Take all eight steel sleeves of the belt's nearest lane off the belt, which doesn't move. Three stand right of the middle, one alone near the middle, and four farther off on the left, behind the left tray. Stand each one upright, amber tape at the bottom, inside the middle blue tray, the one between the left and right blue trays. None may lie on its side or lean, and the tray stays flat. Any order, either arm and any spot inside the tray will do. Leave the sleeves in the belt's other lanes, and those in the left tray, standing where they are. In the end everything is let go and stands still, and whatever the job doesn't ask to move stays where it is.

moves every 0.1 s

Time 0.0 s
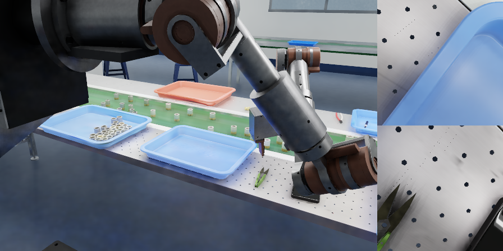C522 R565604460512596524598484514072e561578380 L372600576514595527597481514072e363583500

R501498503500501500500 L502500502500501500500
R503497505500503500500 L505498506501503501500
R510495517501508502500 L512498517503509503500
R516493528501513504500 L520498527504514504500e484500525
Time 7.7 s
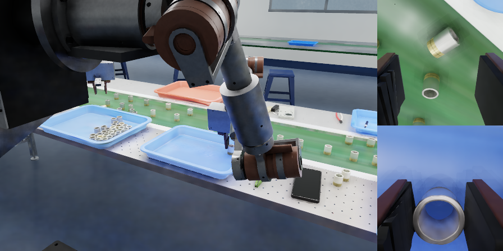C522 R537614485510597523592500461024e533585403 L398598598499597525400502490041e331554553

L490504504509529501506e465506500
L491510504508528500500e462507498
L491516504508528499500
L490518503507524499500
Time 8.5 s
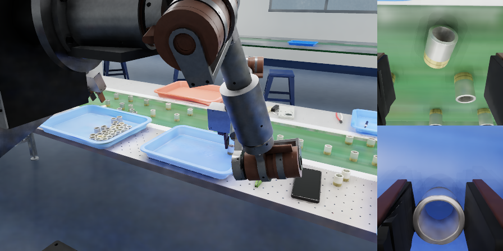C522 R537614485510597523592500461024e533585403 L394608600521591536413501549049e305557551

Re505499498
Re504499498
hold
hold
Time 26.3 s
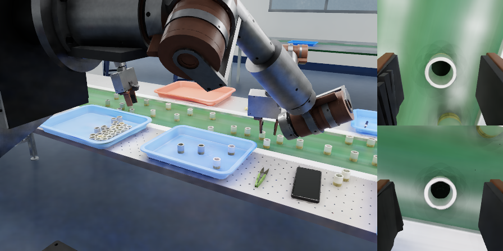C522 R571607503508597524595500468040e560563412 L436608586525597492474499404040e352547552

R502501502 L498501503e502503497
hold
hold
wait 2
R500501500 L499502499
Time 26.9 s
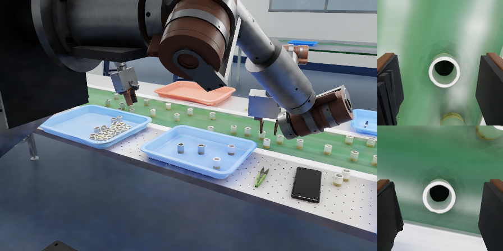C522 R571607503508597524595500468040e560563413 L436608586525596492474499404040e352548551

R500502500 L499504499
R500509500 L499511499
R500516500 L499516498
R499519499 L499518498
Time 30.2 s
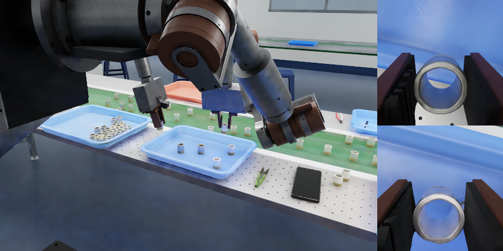C522 R530599494508597524596499471024e548571415 L477600497525597492471499404023e387558514

R480519495 L519517455e516495479
R488524497 L511523475501501501490
R494527498 L505527488
R498524498 L501524496
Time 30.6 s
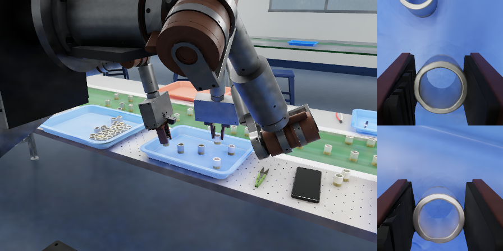C522 R525609493508597525596500471024e544575411 L481610487524597492471499404023e390558508

R499521499e492510491 L499520499
R500513499e493507494 L499513499
R499507499 L499507499
R500503500 L500502500
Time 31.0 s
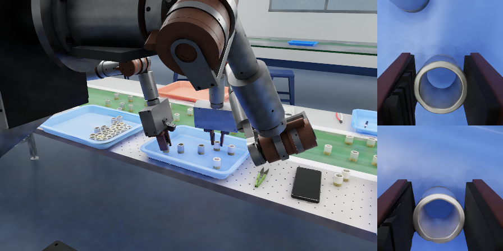C522 R525614492508597524596500471024e542578409 L481615486524597492471499404023e389560507

hold
hold
hold
R499500500500499500514 L500500500500501500514
R500499500500499500513 L500500500500501500513
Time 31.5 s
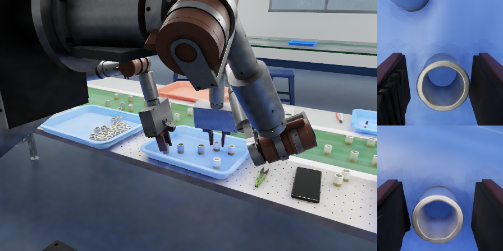C522 R525614492508597524596499471034e542577409 L481615486524597492470499405034e389560507

R500494500 L500494500
R500489500 L500488500
R500479501 L500480502
R500472502 L499473503
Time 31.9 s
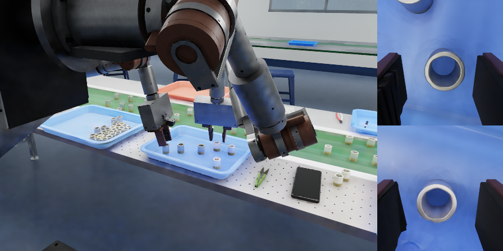C522 R525608492508597524596499472036e543576411 L481609487523597492469500405036e389559509

R500481508 L493482514
R499492512 L487493525
R498497516 L477499541
R498499520500499500500 L471500551
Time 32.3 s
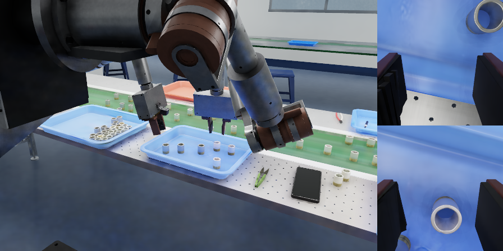C522 R525604498508597524596500471036e542573417 L473605500524597492470500405036e383559517

R498499522 L468501556
R498499522500498500500 L467500557
R498498522 L467501559
R498499523 L467501558
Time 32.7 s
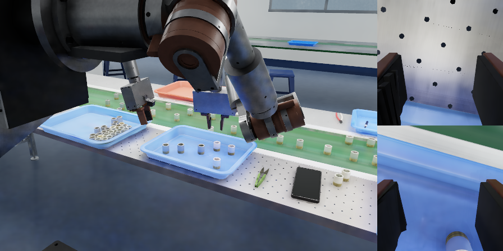C522 R524604507507597524596499473036e539569423 L459605525524597492469500405036e369561531

R498499523500498500500 L467500557500500500504
R498499522 L467500558
R498498523500499500504 L467500558
R498498523 L467500558e472497517
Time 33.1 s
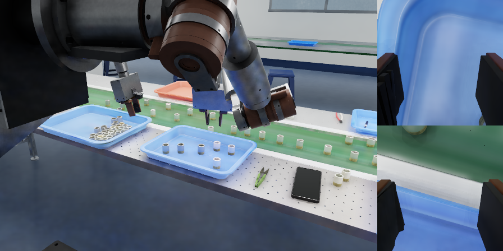C522 R524604517507597524597499475039e535564430 L444605549524597492469500405039e355559542

R498498523500499501500 L467500557e474496515
R497499522500498501500 L468499556
R497500522 L468500557
R498501522 L468502557
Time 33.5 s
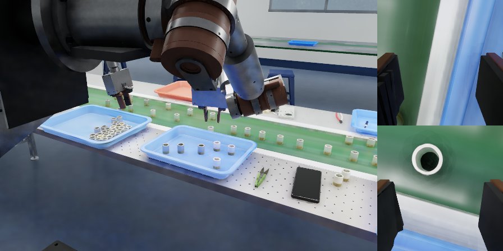C522 R523605527506597524597500476040e532559436 L430606574524597492469499405039e345556549

R498503519 L472505547
R498505516500499500500 L477506539
R498504509 L486505524e497498502
R499502504 L494502511e501501499
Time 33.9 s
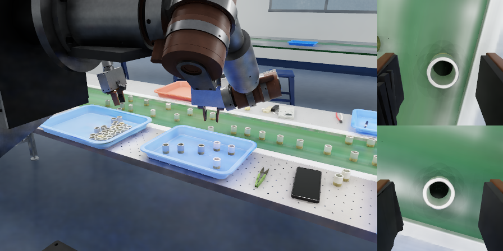C522 R522607532506597524597500477040e529555440 L421608588524597492470500405039e340553552

R500501502 L499501503
hold
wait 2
R500502500 L500501499
R500503500 L500503498
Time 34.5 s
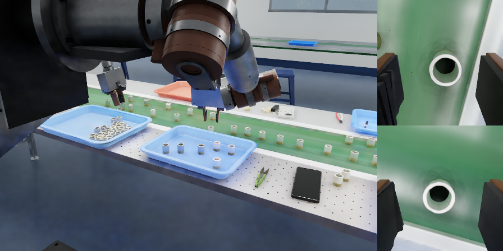C522 R522607533506597524597500477040e529555440 L421609588524597492470500405039e340553552

R499510500 L500509498
R499516500 L500516498
R500519499 L499518498
R500519499 L499519499
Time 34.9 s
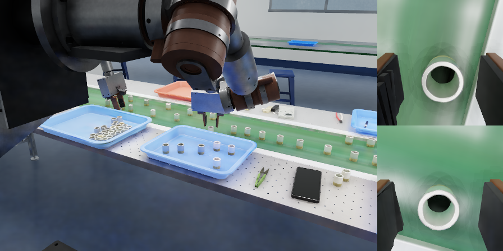C522 R522614533506597525597500477040e528557439 L421615588524597492470500405039e340555551

R499513499 L500513499
R499506500 L500507499
R500502500500499500474 L500503500500501500474
R500501500500499500474 L500501500500501500474
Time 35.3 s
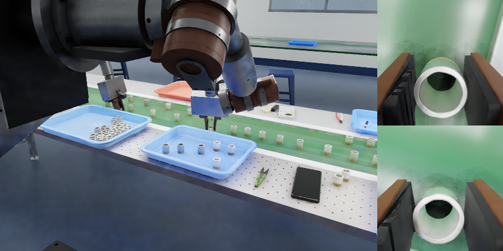C522 R522616533506597525597500478024e527558439 L421618588524597492469499405024e340556550

R500501500500500500490 L500500500500500500491
R500501500500500500490 L500500500500500500491
R500500500500500500490 L500500499500500500491
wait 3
R500495500 L500495500
R500489500 L500489500
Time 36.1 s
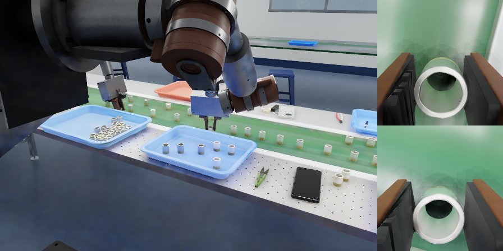C522 R522616533506597524598500478024e528557439 L421617587524597492469500405024e340556550

R500474499 L501475499
R500461499 L502461498
R501462494 L510462489
R503467487501501500490 L517467479
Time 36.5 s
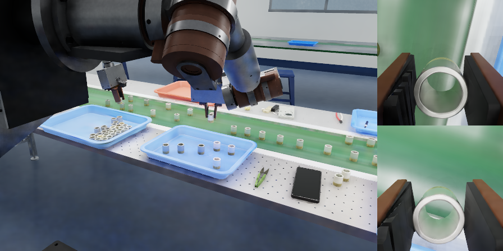C522 R522601530506597524598500478024e530555439 L423602584523597492469499405024e342553552

R504482478501502500490 L526482465
R504494472501502499490 L534495456
R505501468500502500490 L536499451e530515478
R505501468500502500490 L537499450e532515475
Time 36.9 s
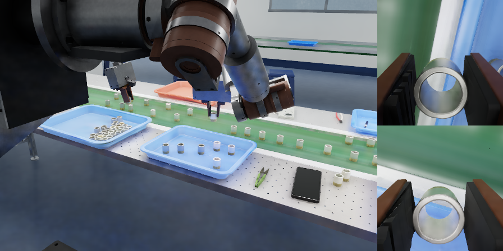C522 R524597518507597525597500475024e536561432 L438599565524597492469500405024e353555546

R505501467500503500490 L538500448
R504501467 L537500448
R504501467500502500490 L536500449
R505501467500503500490 L537500449
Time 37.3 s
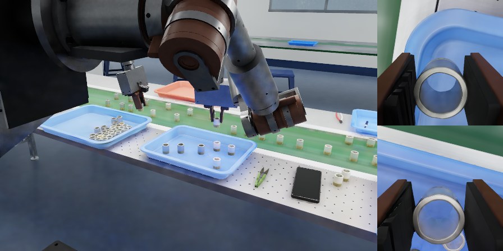C522 R526597503507597525596500471024e541568423 L454599543524597492469499405024e367558536

R505502467 L537500449
R505502467500502500490 L536500449500500499490
R505501467500503499490e505513479 L537499449
R504501467e506511479 L537499449
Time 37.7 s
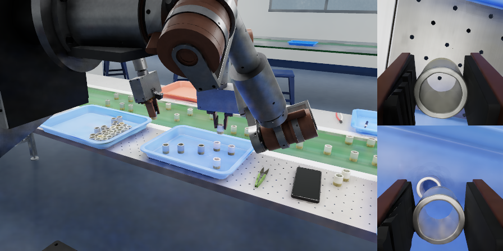C522 R527597489509597525595500469024e545573414 L470599522524597492470500405024e380557524

R503503467499502500490 L536501449
R505505467498503500490 L536503449
R504512473497502501490 L530510457e523483482
R503519477495502501490 L524517465e518484487
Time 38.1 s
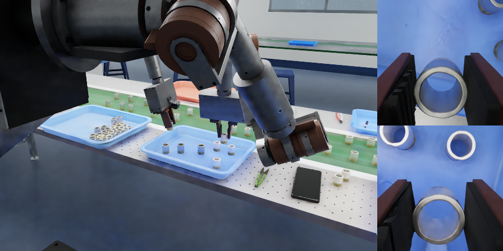C522 R529601476509597520594499465024e548577405 L485603502525597492469500405024e391552514

R502524485497501500490e509504480 L513523481
R501527494501500500490e509505477 L506526490
R501525496502500500490 L502524496
R500521497503500499490 L499521500
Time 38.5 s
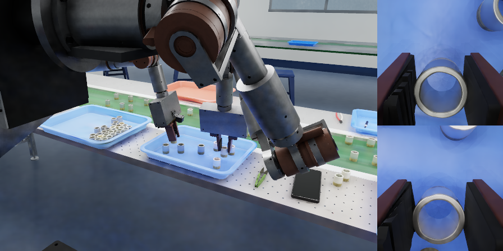C522 R529611474509597522594500465024e550580397 L488613498524597492470500405024e393552510

R500513498 L499513499
R500507498 L499506499
R500503500 L500502500e501496504
Le501496504
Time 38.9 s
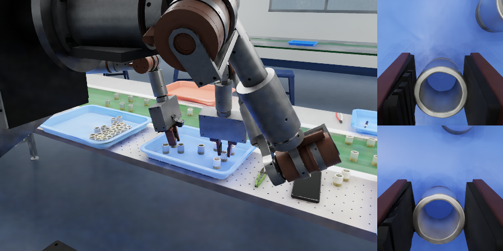C522 R529614474509597523594499465024e549581394 L488615497524597492469500405024e393553510

hold
hold
hold
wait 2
R500499500501500500514 L500500500500499500514
